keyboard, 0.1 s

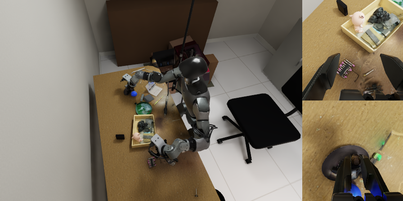R -168 1051 928, -39 87 30, 67 4 74, 14. L 27 947 388, -50 72 47, 68 -1 73, 72. Camera 1079, 1 80 60, 100 -1 0

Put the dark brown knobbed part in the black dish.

R> x14
